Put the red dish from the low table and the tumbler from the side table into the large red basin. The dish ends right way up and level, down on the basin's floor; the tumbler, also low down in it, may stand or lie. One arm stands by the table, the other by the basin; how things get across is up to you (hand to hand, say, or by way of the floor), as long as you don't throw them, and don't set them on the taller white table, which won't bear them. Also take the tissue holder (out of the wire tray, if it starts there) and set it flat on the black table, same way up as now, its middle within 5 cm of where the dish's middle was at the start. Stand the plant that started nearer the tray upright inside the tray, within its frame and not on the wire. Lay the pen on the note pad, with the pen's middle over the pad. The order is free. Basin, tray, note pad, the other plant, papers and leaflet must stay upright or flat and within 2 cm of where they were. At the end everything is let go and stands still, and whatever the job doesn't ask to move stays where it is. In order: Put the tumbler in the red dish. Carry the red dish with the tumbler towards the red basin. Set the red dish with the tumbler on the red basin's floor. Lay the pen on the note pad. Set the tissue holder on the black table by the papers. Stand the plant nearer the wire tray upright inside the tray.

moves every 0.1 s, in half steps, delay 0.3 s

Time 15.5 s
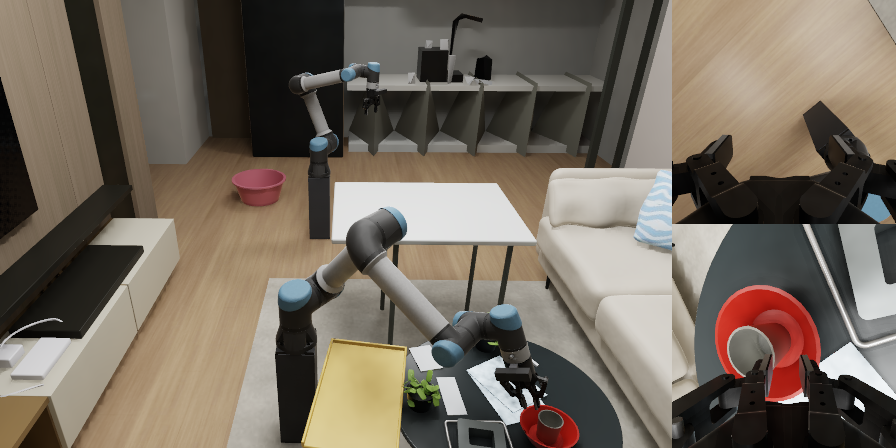C526 R633778522537590479421543543026 L557705999497600504432500427085

R476502516498502494500
R490500508
hold
hold
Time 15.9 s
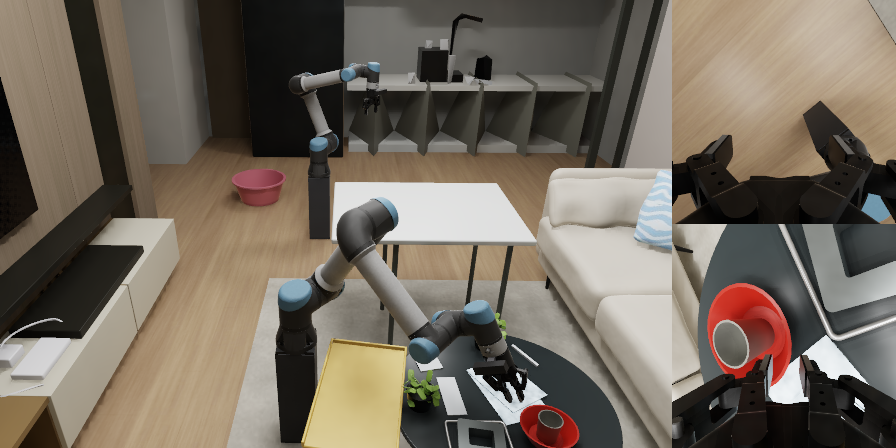C526 R627778526543587476424549543026 L557705999497600504432500427085

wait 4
R504514498
R510524494
R514532492
R516532492
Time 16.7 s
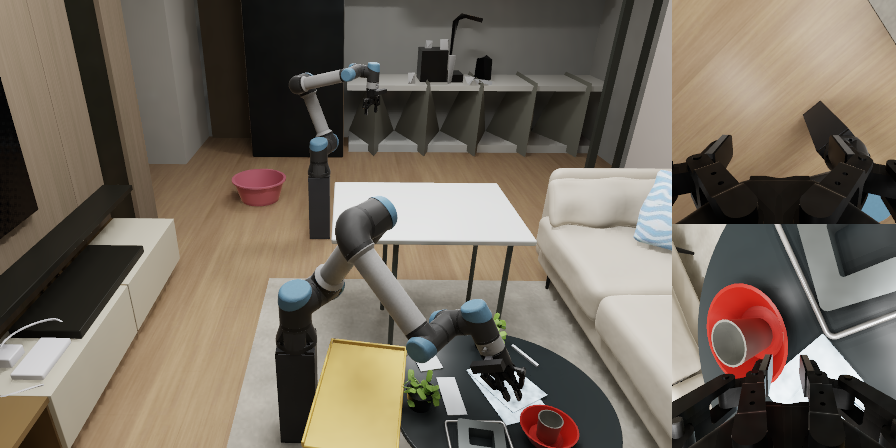C526 R627778526543587475425549544026 L557705999497600504432500427085

R514532494
R514532494
R514534494
R516536492
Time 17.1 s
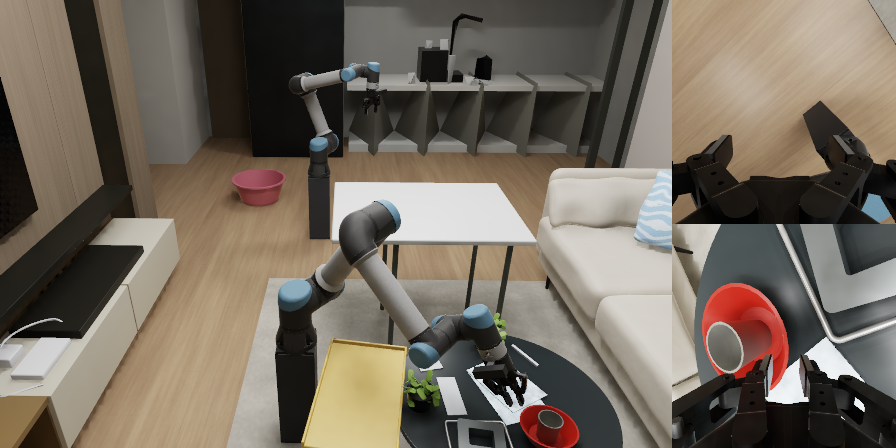C526 R629783525543587475425549544026 L557705999497600504432500427085

R516536492
R514534492
R512530494
R510528494
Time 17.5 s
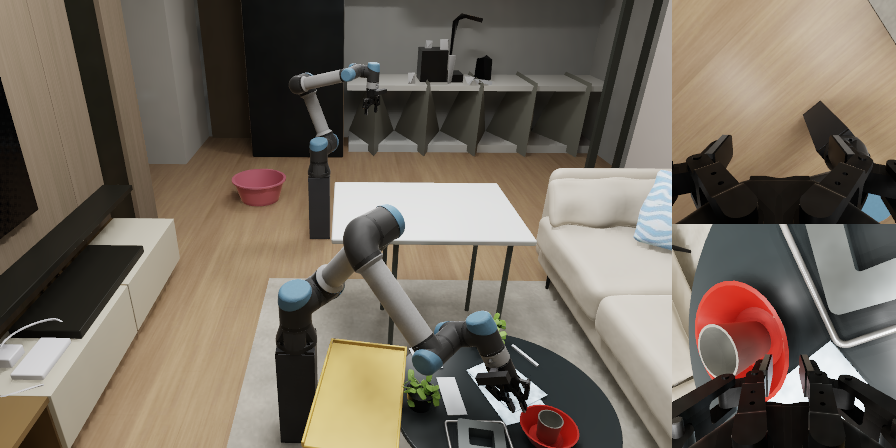C526 R632788523543587476425549544026 L557705999497600504432500427085

R510526494
R510526494
R510524496
R508524496
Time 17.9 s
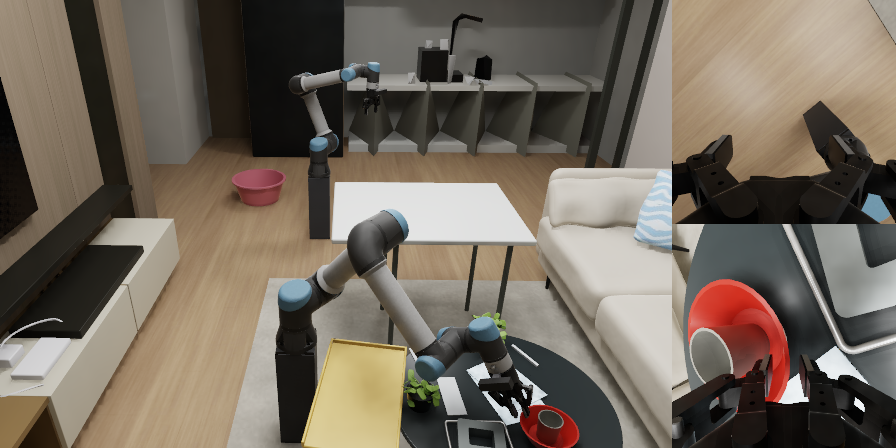C526 R634792522543587476425549544026 L557705999497600504432500427085

R506518498
R504516498
R504514498
R502514498
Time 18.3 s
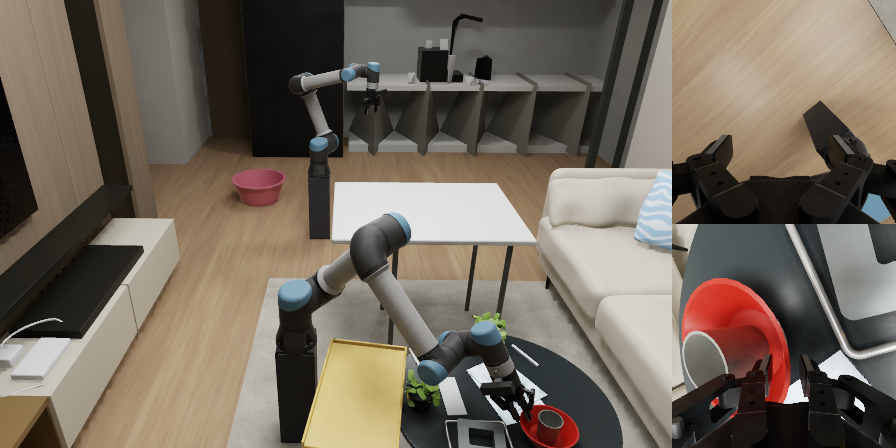C526 R635794522543587476425549544026 L557705999497600504432500427085

R502512498
R502510500
R500510500
R500508500500500500475
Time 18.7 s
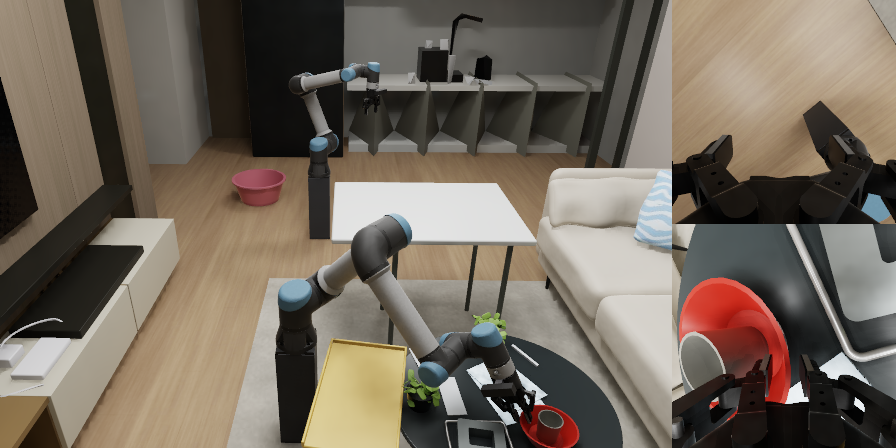C526 R635795521543587476425549544026 L557705999497600504432500427085

R500508500500500500475
R500506500500500500476
R500504500500500502492
R500504500500500502493
R498504500500500502493
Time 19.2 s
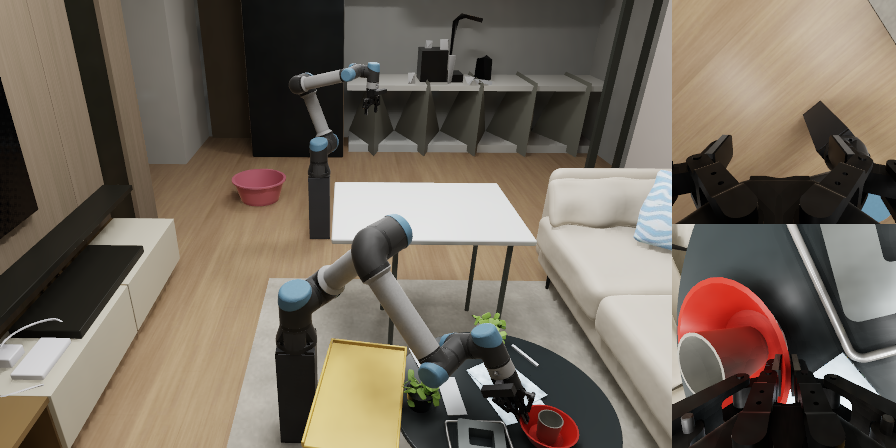C526 R636795521543587475425550544007 L557705999497600504432500427085

R498504502500500500493
R498504502
R498492502
R498480502
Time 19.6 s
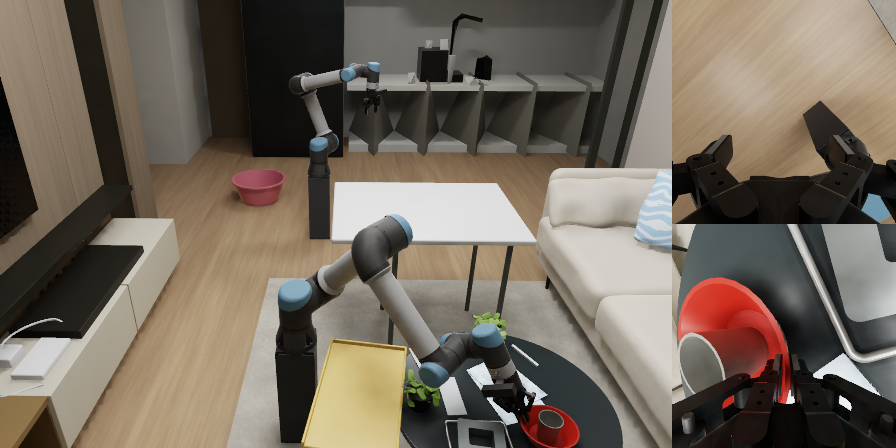C526 R636795521543587475425550543007 L557705999497600504432500427085

R500468500
R500470498
R502478498
R502484498
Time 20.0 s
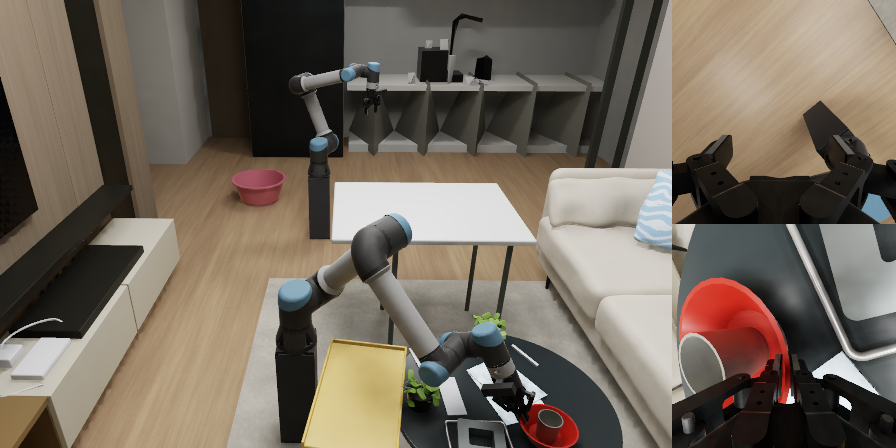C526 R635793522542587476424548544007 L557705999497600504432500427085

R502484498
R502484498
R502484498
R502488498
R502492498
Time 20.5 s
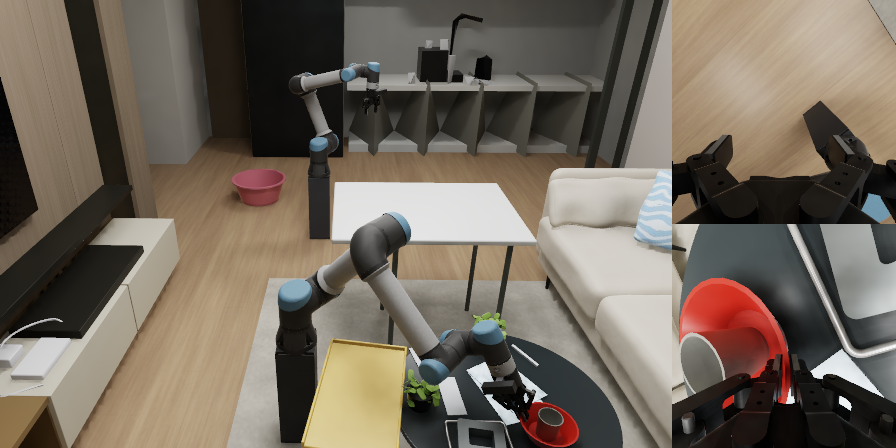C526 R635792522542587476424549544007 L557705999497600504432500427085

R502496498
hold
hold
hold
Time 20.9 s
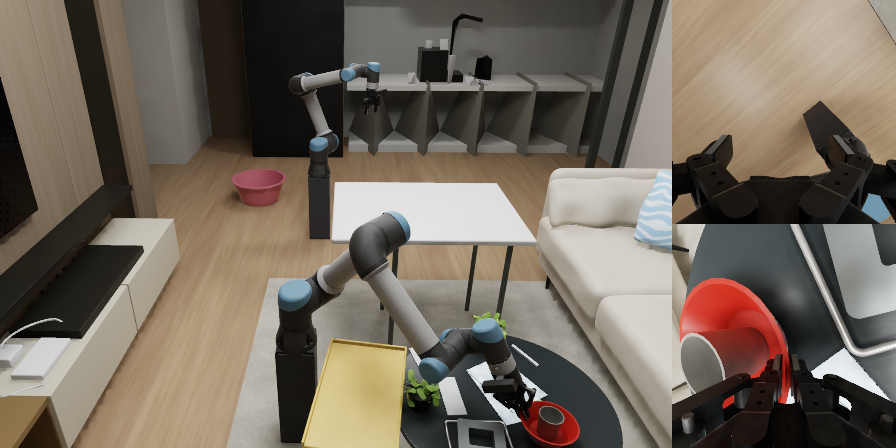C526 R636791521543587475425549544007 L557705999497600504432500427085

hold
R502488512500498500493
R508458544500492500493
R512414594500484500493
R511374646500476500493
R499344692500470500493
R481328726500466500493
R455322752500462500493
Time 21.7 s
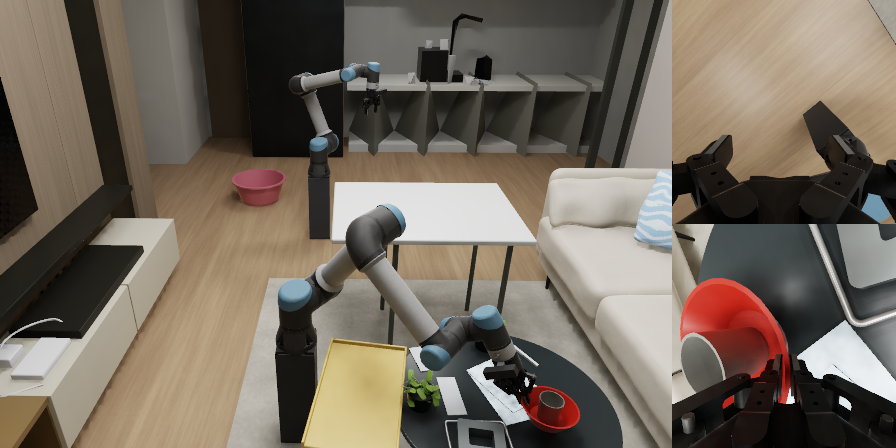C526 R637774540545587480421550535007 L557705999497600504432500427085

R463388666500476500493
R441394672500474500493
R413388698502470500493
R423402672502472500493
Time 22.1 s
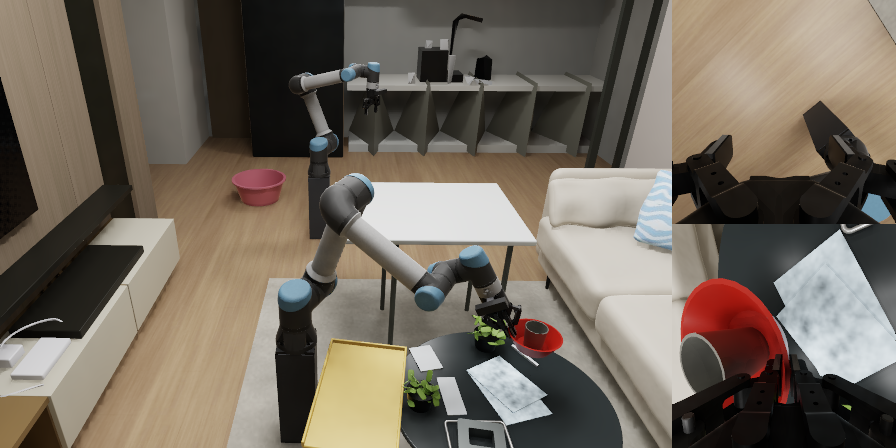C526 R632746576549586488416550519007 L557705999497600504432500427085

R409418660500474500493
R385424668500472500493
R339404713500464500493
R345428677500466500493
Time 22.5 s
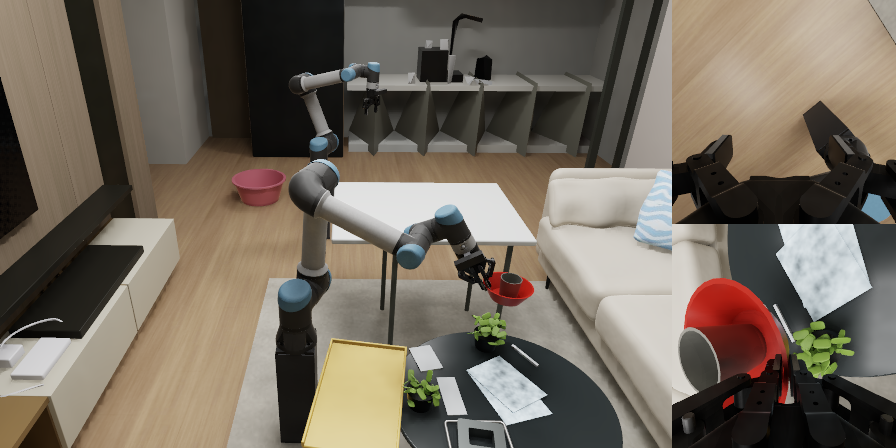C526 R620730603550586496414550507007 L557705999497600504432500427085

R363452639500472500493
R390472600500478500493
R432488560500488502493
R470500526500494502493
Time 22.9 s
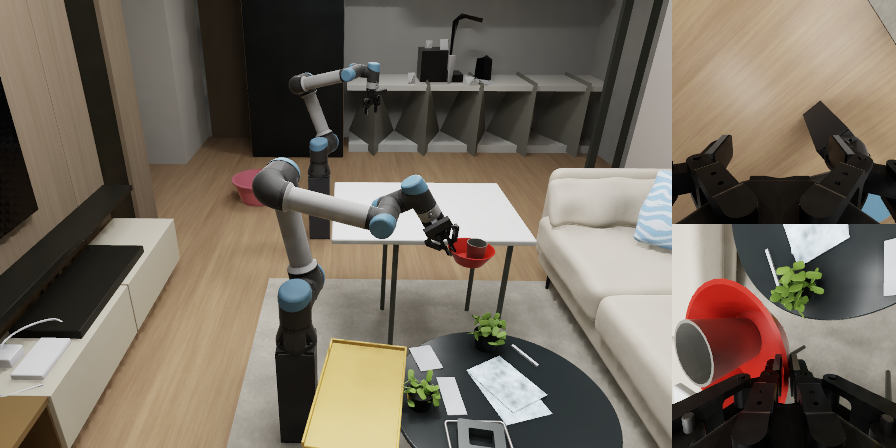C526 R591714637551586506415552488007 L557705999497600504432500427085

R492506506
R498508500
R498506502
R500508502
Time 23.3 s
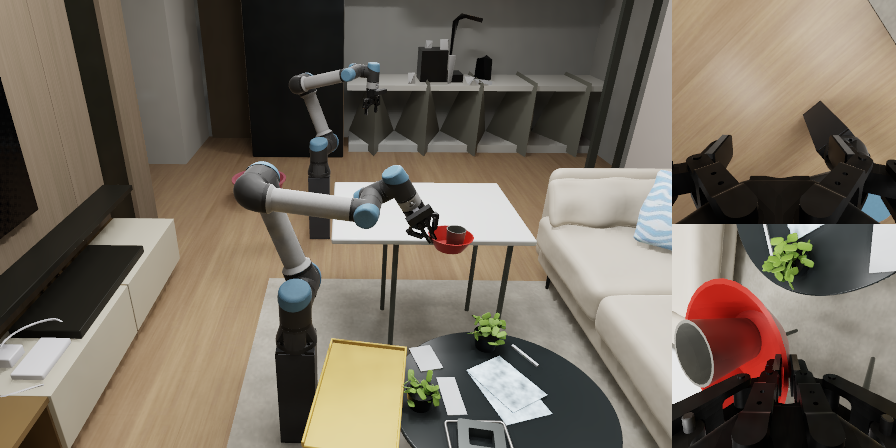C526 R583712645551586509416552483007 L557705999497600504432500427085

R500508502
R500506500
hold
hold
hold
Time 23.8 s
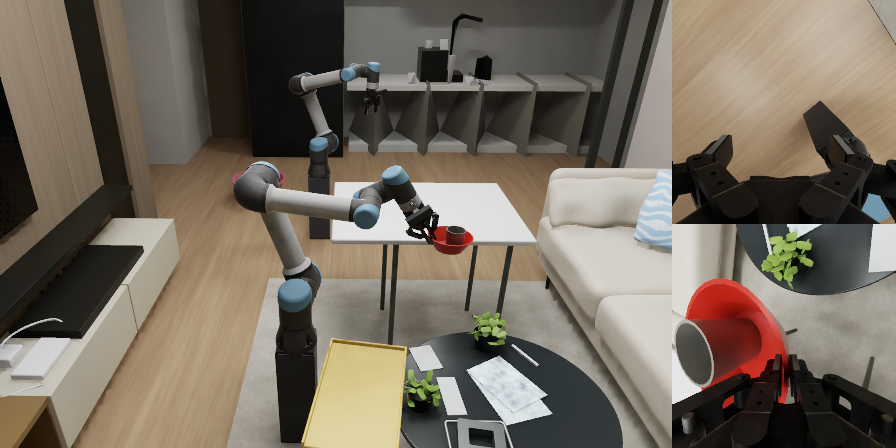C526 R583712645550586509416551483007 L557705999497600504432500427085

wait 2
R500500508500498500493
R496500528500492500493
R490500560500486500493
R482498594500478500493
R473496624500472498493
R459496648500464498493
R441494668502458498493
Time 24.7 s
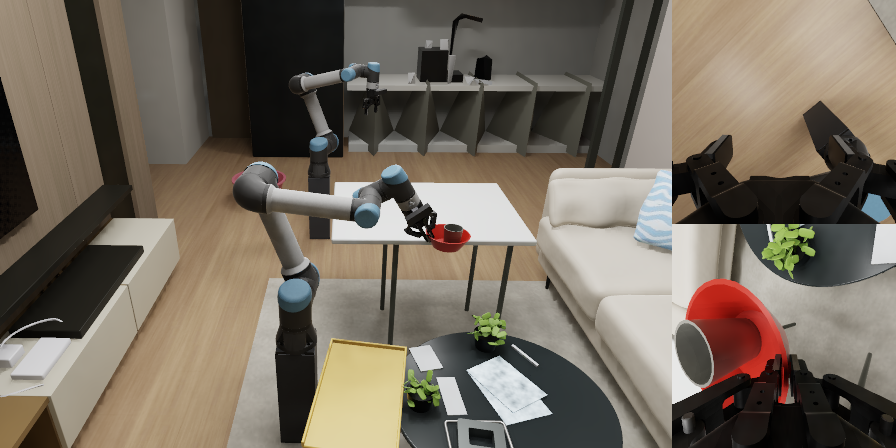C526 R581713654549586513417551477007 L557705999497600504432500427085

R421496684502454498493
R397494694502450498493
R373494699500446498493
R349494697500444498493
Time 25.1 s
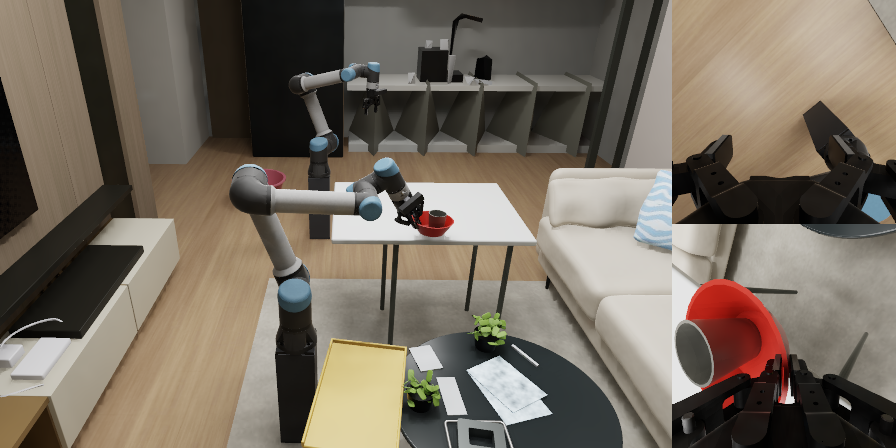C526 R570713684545586526426552457007 L557705999497600504432500427085

R325494689502442498493
R303494675502442498493
R285494657502440498493
R271494637502442498493
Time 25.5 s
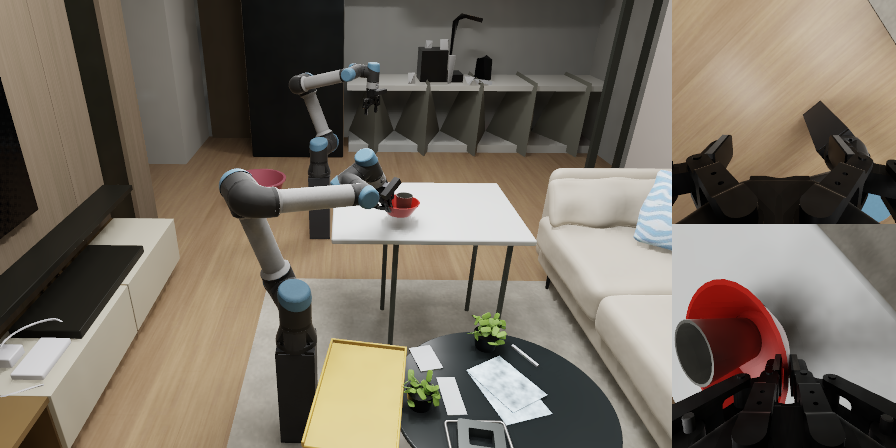C526 R544713720533585540446552434007 L557705999497600504432500427085

R262494613504442498493
R260494589504444498493
R264494565502446498493
R274494543502450498493
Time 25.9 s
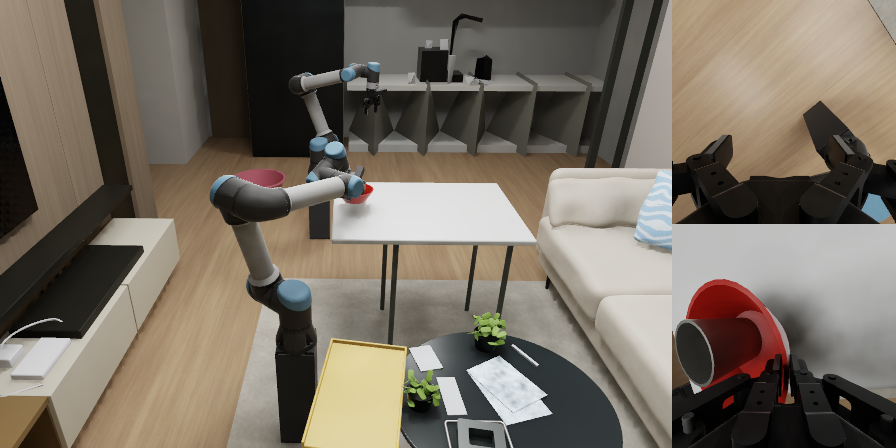C526 R502713746516585551474553419007 L557705999497600504432500427085

R292494523502456500493
R312496507502460500493
R338496497502466500493
R368494493502472500493
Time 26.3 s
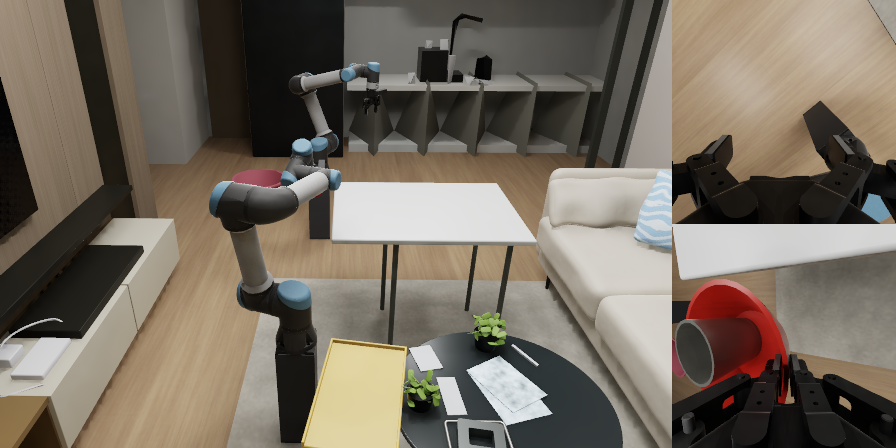C526 R455712755498584554504554416007 L557705999497600504432500427085

R406494492502480500493
R444494494502488500493
R476496498
R494496502
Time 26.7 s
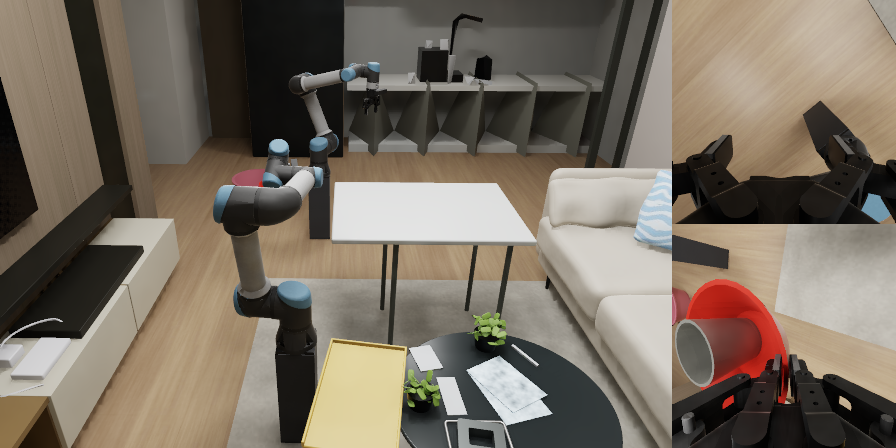C526 R433712754489584553518554418007 L557705999497600504432500427085

R500496502
R500496502
R500496502
R500496502
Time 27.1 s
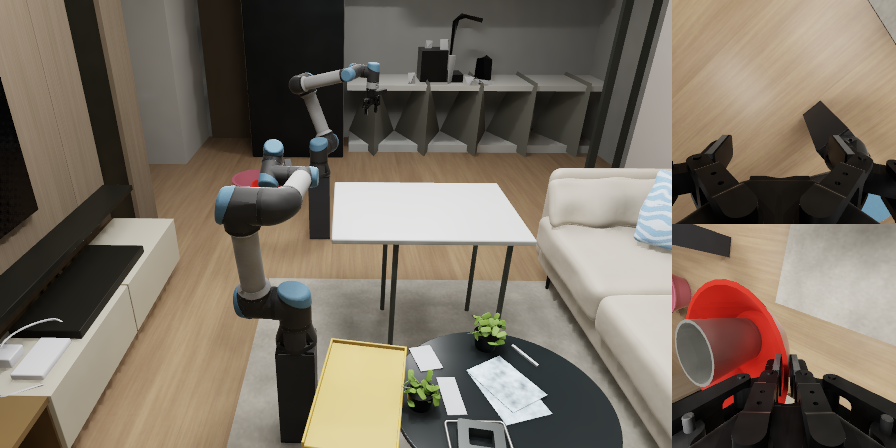C526 R431712754488583554519555419007 L557705999497600504432500427085

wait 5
R500500506
R502506520
R502512544
R504522570
R504532594
R506548614500502500493
R505564632
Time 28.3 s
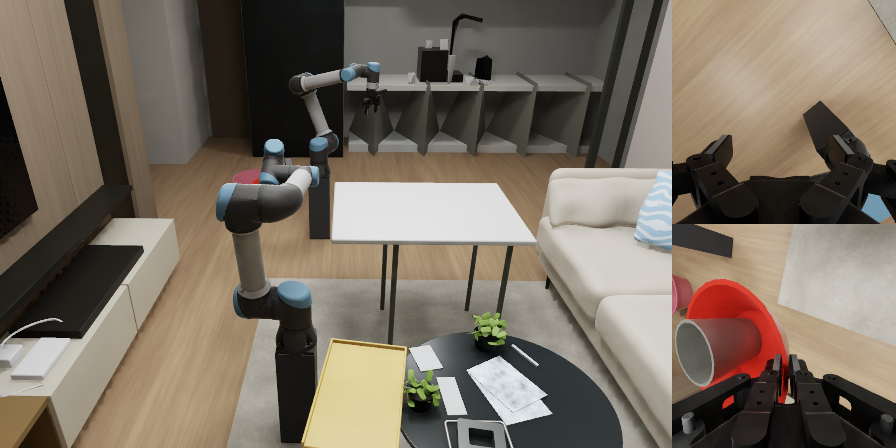C526 R431715763488583554519555419007 L557705999497600504432500427085

R505584646
R503604656500502500493
R503628660
R501650660
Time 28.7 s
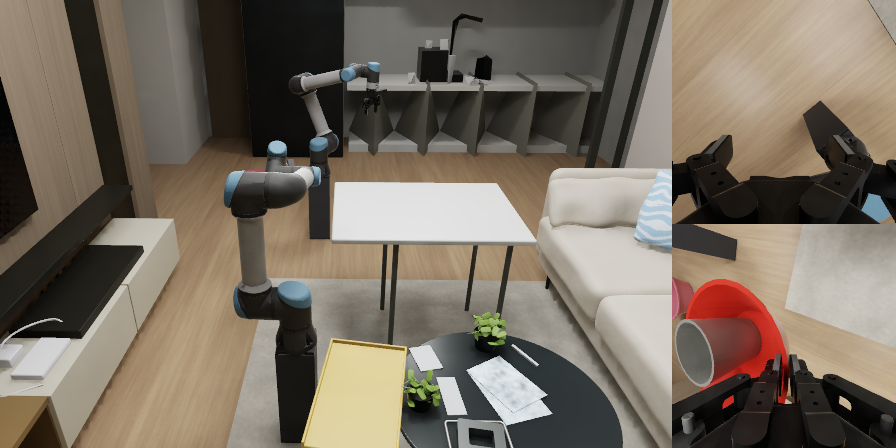C526 R432727787488583554518555419007 L557705999497600504432500427085

R499674656498502500493
R495698650
R493720636
R488738618500502500493
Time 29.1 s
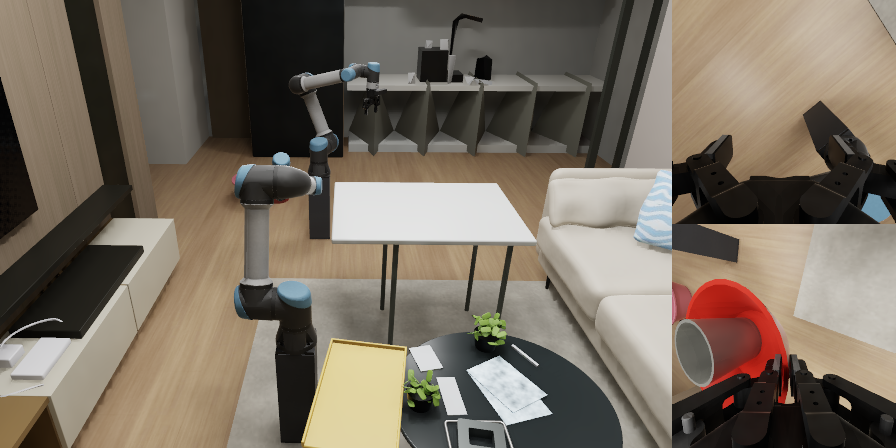C526 R433755817489583554517555418007 L557705999497600504432500427085

R488752598
R486760576498504500493
R486766554
R484766530
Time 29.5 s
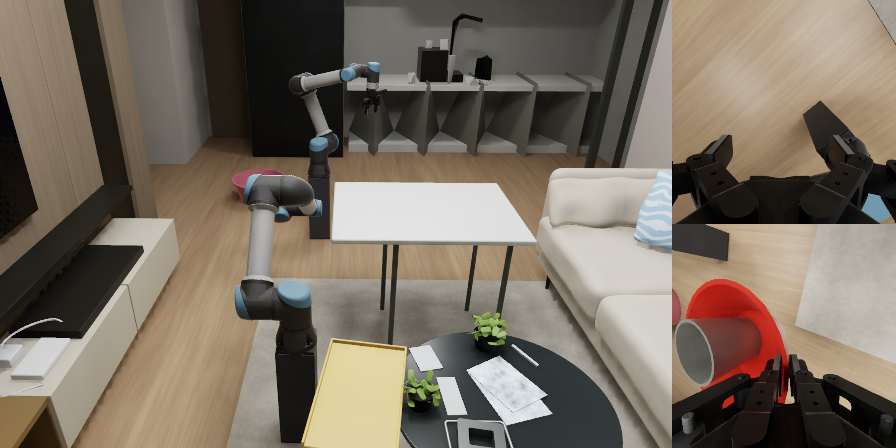C526 R431792837490583555516556418007 L557705999497600504432500427085

R484758508500502498493
R484748490
R484730474
R486710462
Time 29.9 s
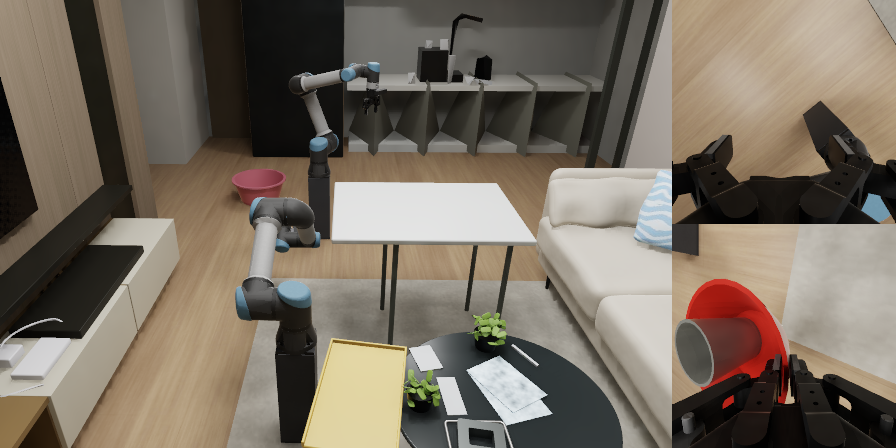C526 R428840844491583554515555418007 L557705999497600504432500427085

R488684454
R490658454500502500493
R492626458
R494592466
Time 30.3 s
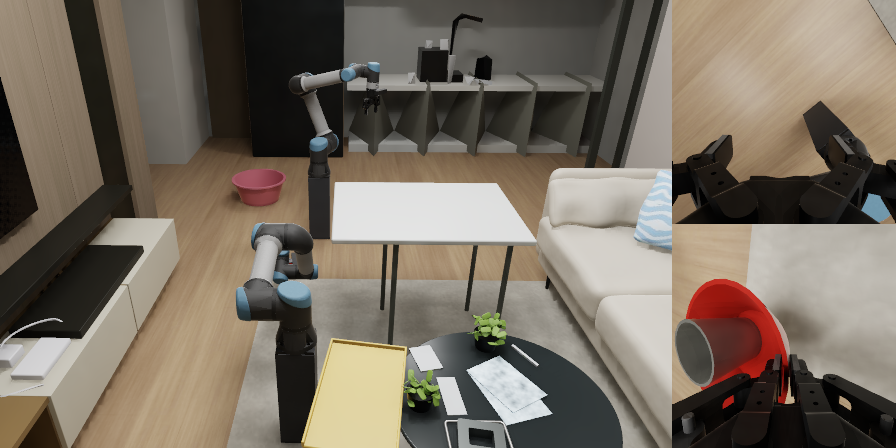C526 R426882838492583555515555418007 L557705999497600504432500427085

R496556476
R498528488
R500510494
R500504496
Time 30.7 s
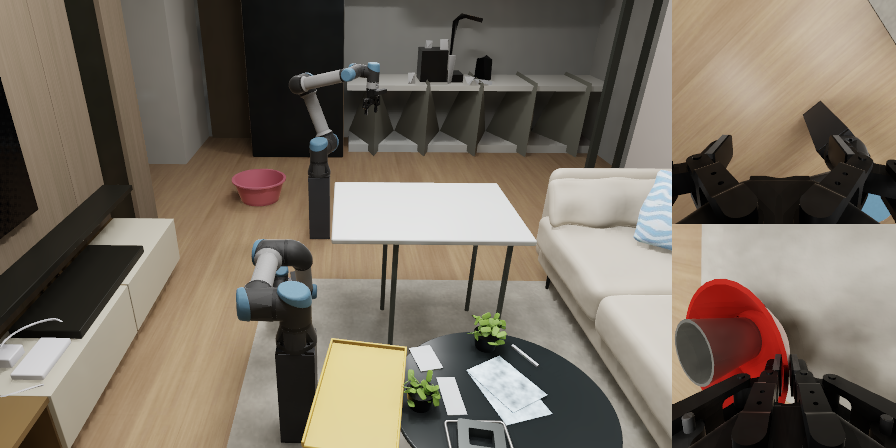C526 R425897833492583555515555418007 L557705999497600504432500427085

R500504496
R500504498
hold
R500502498
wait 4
R500512498
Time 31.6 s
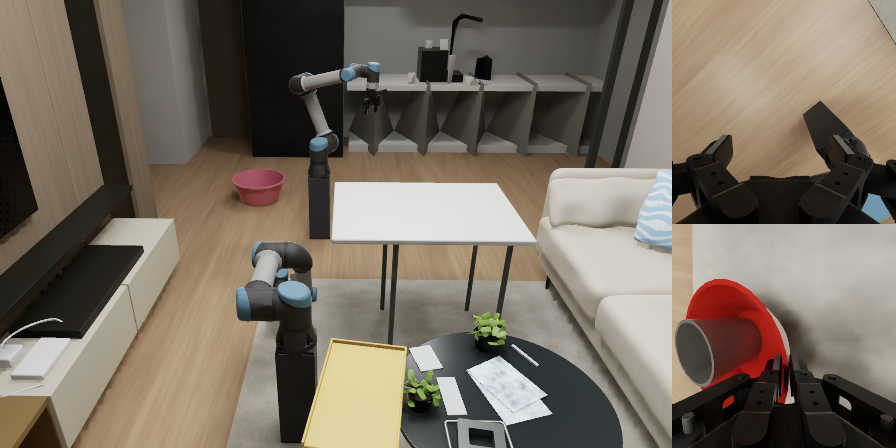C526 R425898832492583555515555418007 L557705999497600504432500427085

R500524498498500502493
R500532498
R500526498
R502522498
R502516500
R502512500
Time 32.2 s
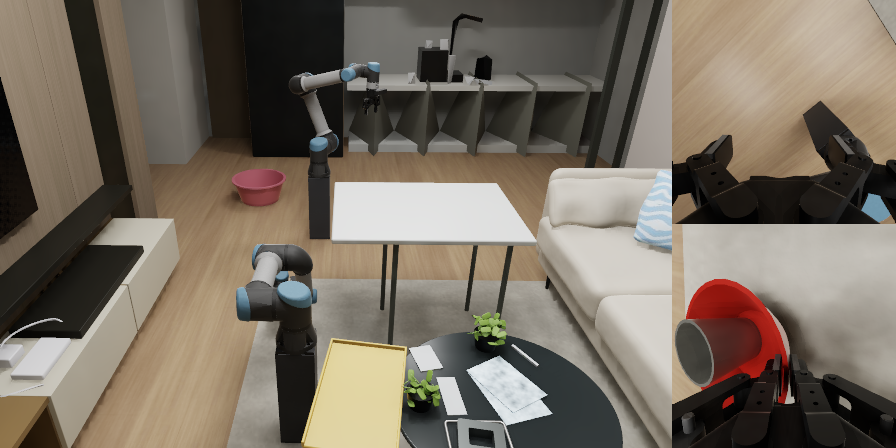C526 R425902832492584554514555417007 L557705999497600504432500427085

R500508500
R500506498
R502504500500500500517
R502504498500500500517
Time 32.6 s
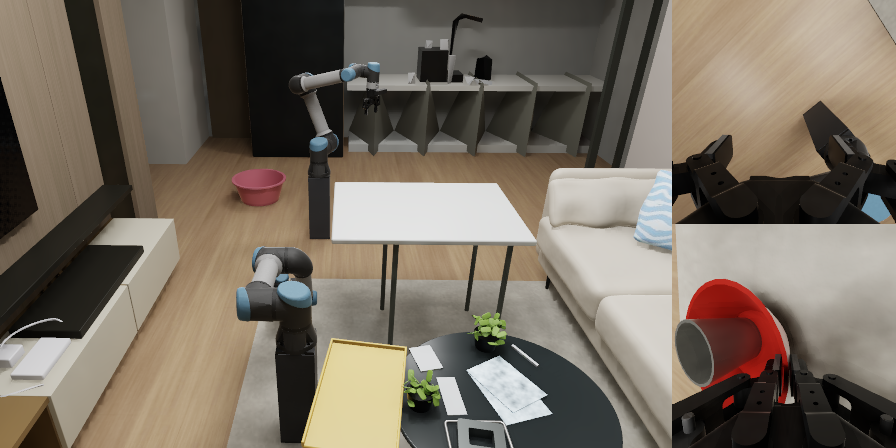C526 R425904832492584554514555417007 L557705999497600504432500427085

R500504500500500500517
R500504498500500500506
R502492492
R504482484
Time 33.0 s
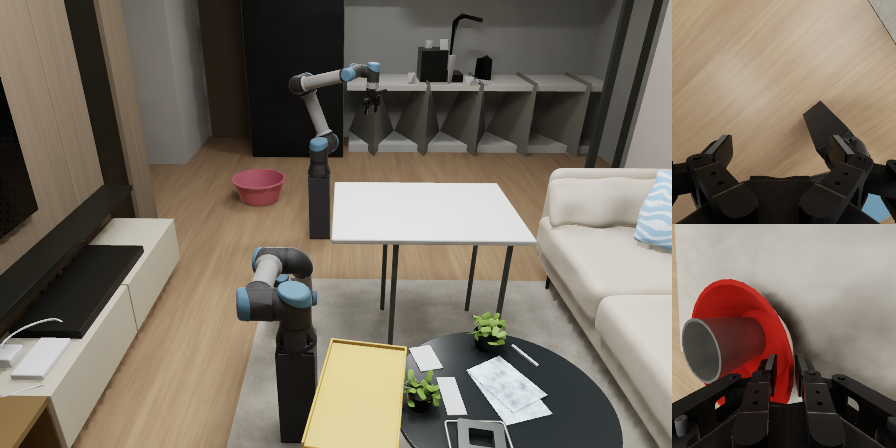C526 R425904832492584554514555418024 L557705999497600504432500427085

R504470484
R502466488
R502462490
R504464494
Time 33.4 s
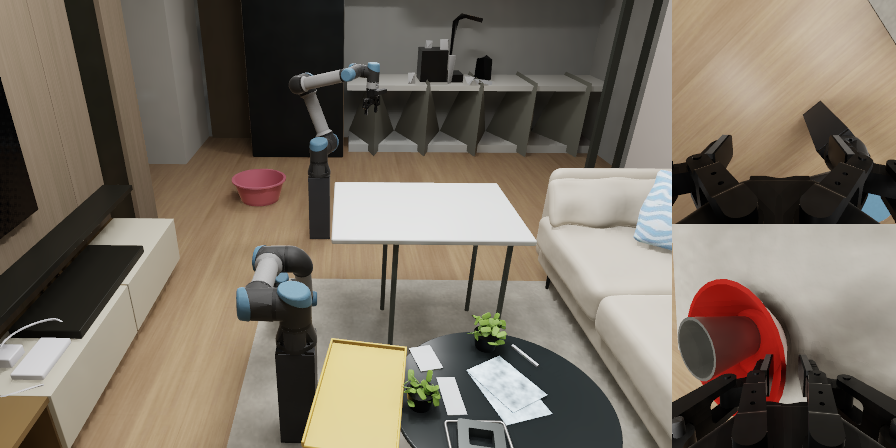C526 R425903829492584553514554417024 L557705999497600504432500427085

R504462494
R504460494
R502458492
R504458492
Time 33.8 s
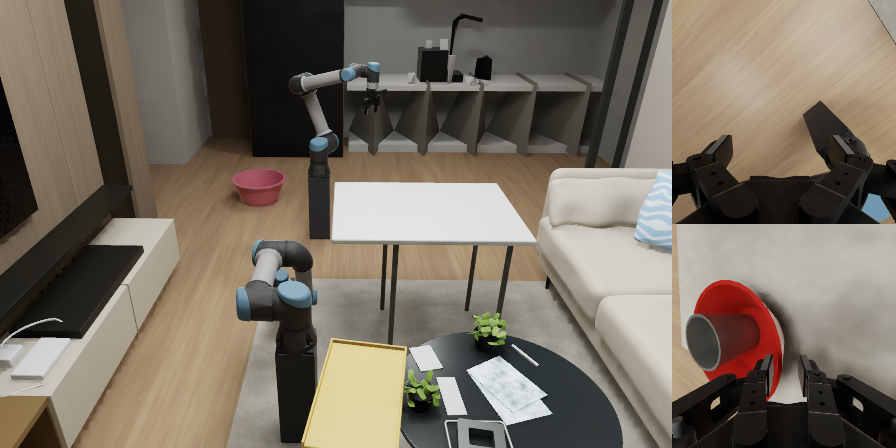C526 R425899826492584553514554417024 L557705999497600504432500427085

R502470498
R502478504
R500486510
R500488508
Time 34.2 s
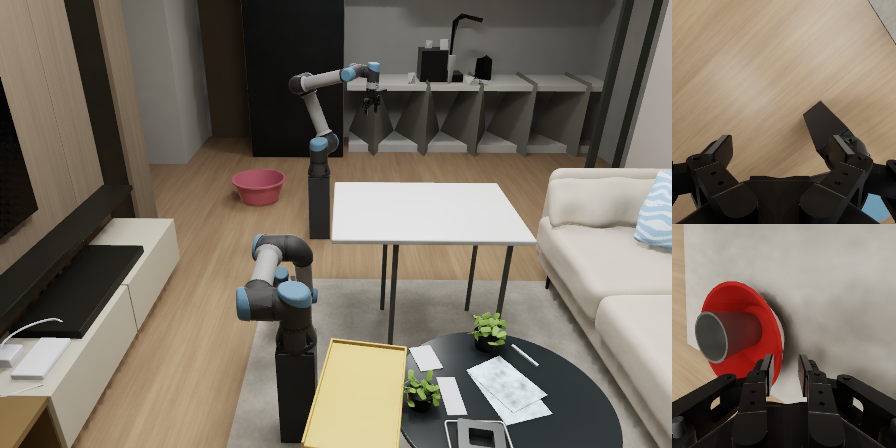C526 R426894823492584553514554417024 L557705999497600504432500427085

R500488508
R500488506
R500492506
R500494504
R502496502
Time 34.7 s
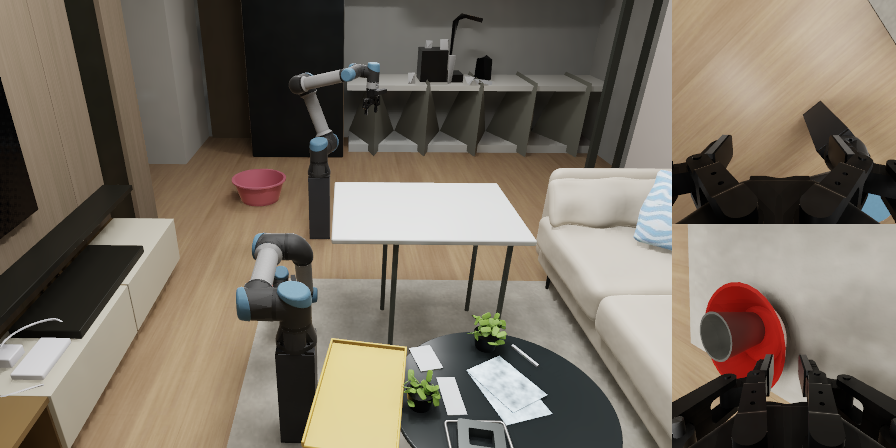C526 R426893824492584554514554417024 L557705999497600504432500427085

R502498500
hold
hold
hold
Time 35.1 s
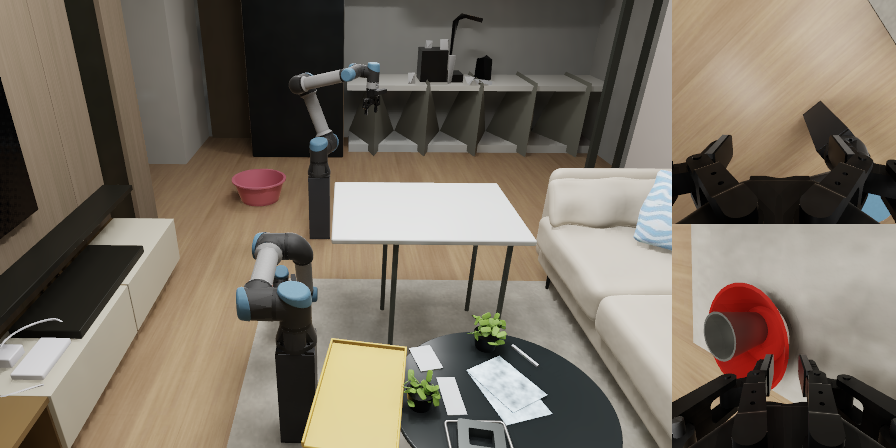C526 R426893824492584554514555417024 L557705999497600504432500427085

hold
R500490506
R504462520500496500500
R508418540500494498500
R512370558500492494500
R516328566500490492500
R522290568500488490500
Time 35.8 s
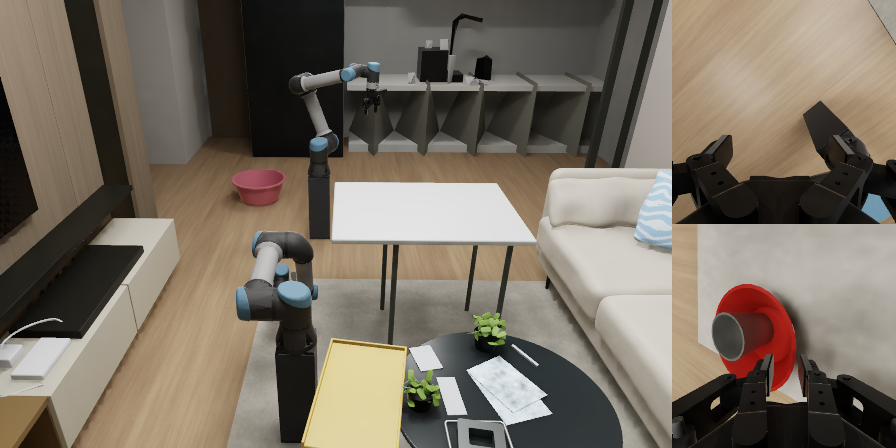C526 R427886827491584554516555418024 L557705999497600504432500427085

R526256560498486490500
R528228546498484488500
R528206526498482488500
R528196500500482488500
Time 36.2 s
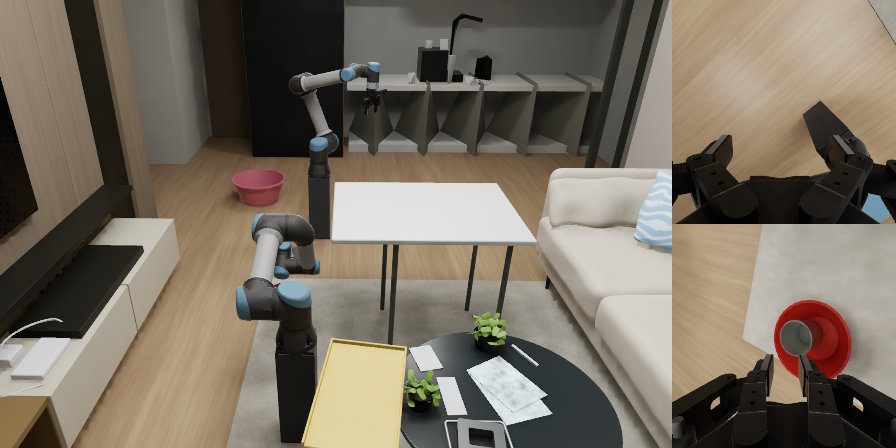C526 R430850840492584553525553419024 L557705999497600504432500427085

R528192472500482488500
R526196442500482486500
R522206418498482486500
R520226396498482488500
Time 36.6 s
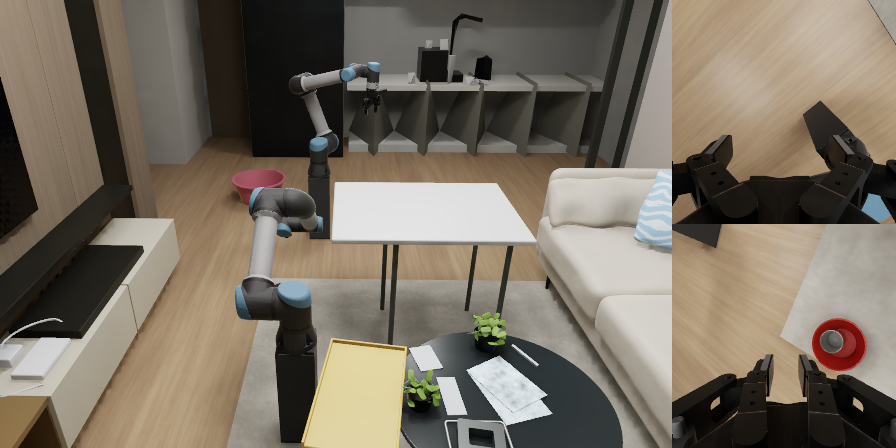C526 R436788840492585551540550423024 L557705999497600504432500427085

R515250380498482490500
R511280370500484490500
R507312370500486490500
R505348378498488492500
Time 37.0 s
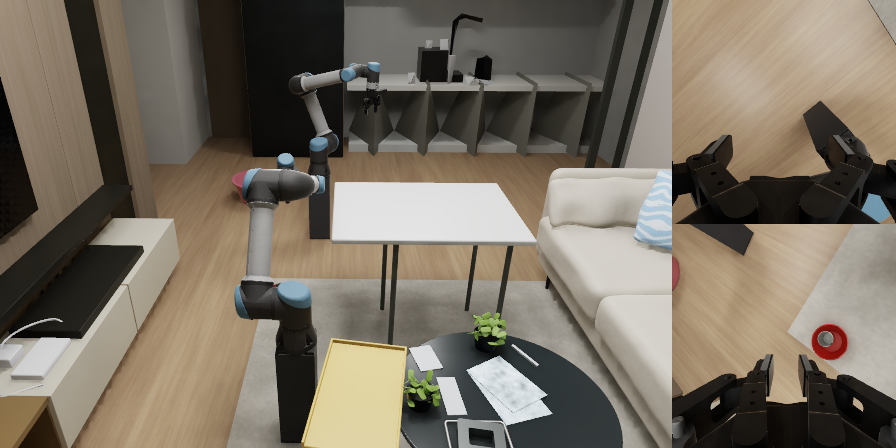C526 R439737821493586550552546428024 L557705999497600504432500427085

R504384394498490494500
R502420418498492496500
R502454448
R502484478
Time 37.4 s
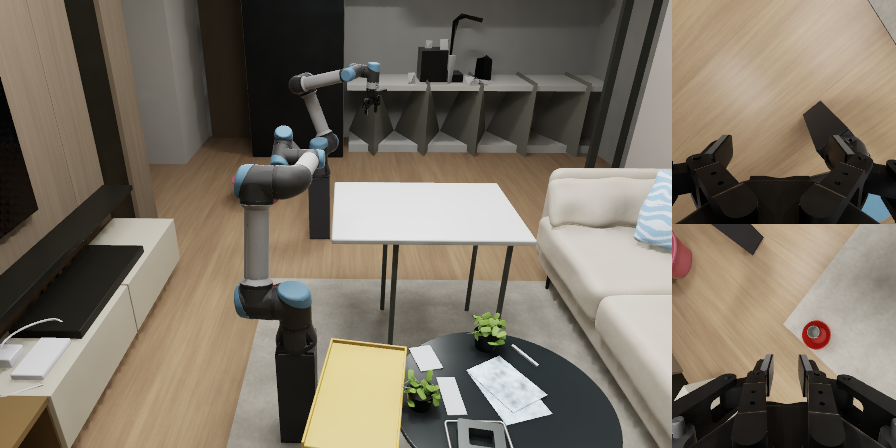C526 R440710799493587549560543432024 L557705999497600504432500427085

R500500494
R500506500
R500506500
R500506500
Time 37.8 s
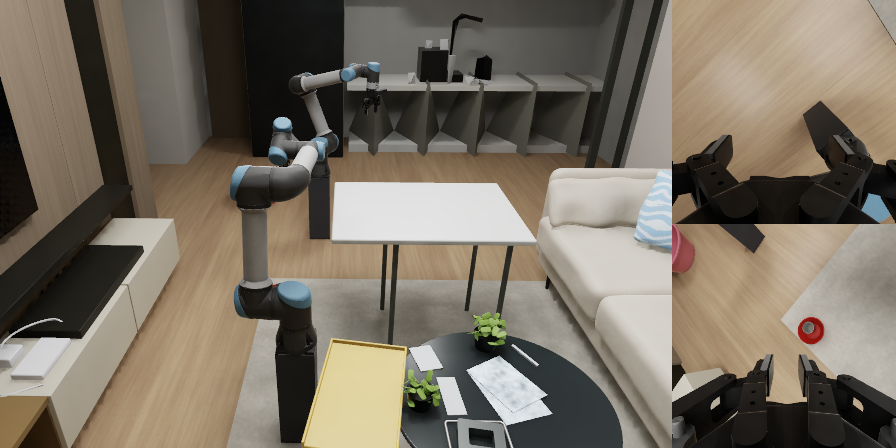C526 R440705795493587549561543433024 L557705999497600504432500427085

R500506500
R500504500
R500504500
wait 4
L506502494
L522506478500506498500
L546514450500514496500
L572524418502522496500
L590534386502528494500
L601546352502534492500
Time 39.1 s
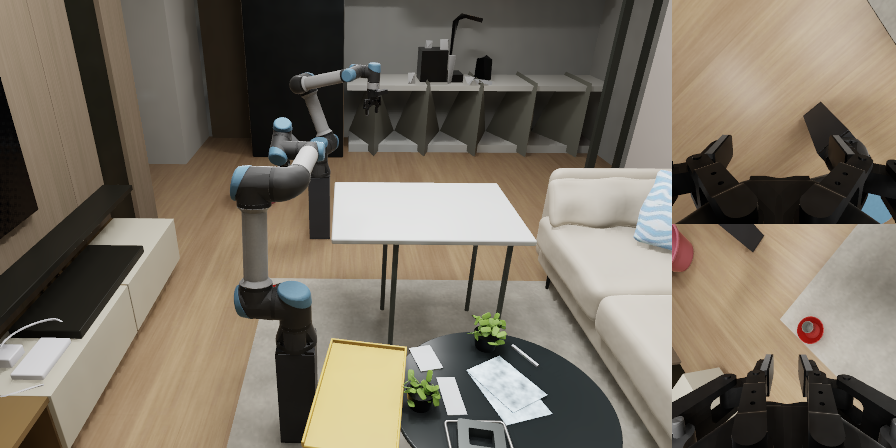C526 R440706795493587549561542433024 L560706999498600504429501430085

L603560318500540490500
L597576282502546490500
L583594248502550488500
L559612218500554488500
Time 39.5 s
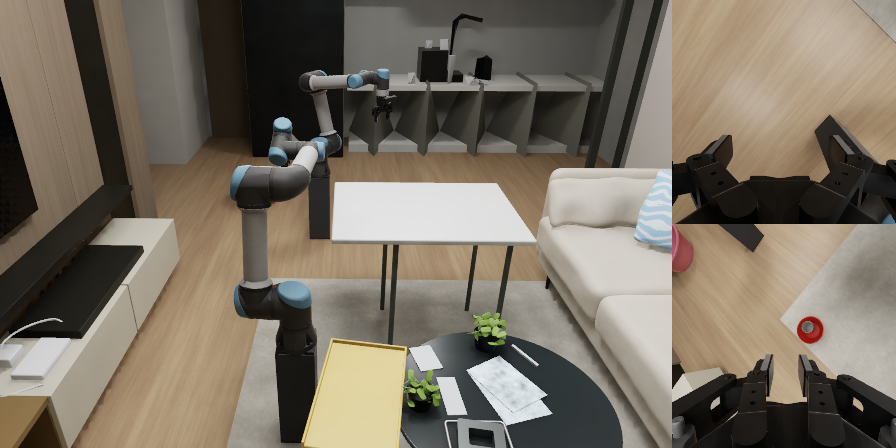C526 R440706795493587549561542433024 L577714999503600505416505445085

L529578312500536492500
L505590298500538492500
L479616256498544488500
L477604286498538490500
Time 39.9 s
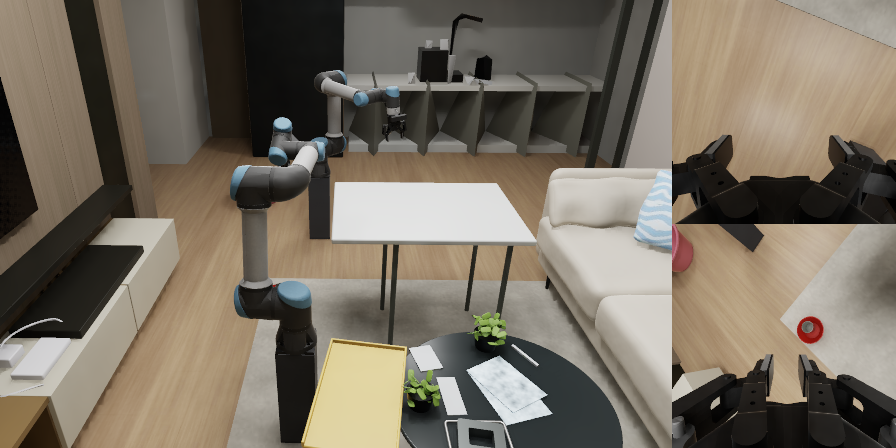C526 R440706795493587549561542433024 L589732970511599503404511474085

L447614286498540490500
L409642256498548488500
L417628288498542490500
L387636302498542490500
